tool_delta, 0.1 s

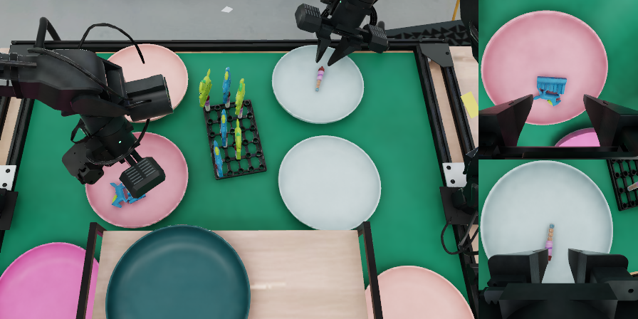R 183 684 520, -30 90 -32, -95 -29 10, 24. L -192 669 262, 4 98 -17, 63 -16 -76, 67. Camera 749, 0 92 39, 100 0 0

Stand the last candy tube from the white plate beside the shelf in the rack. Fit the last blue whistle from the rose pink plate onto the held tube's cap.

R496497499502502505501 L496499505504502504501
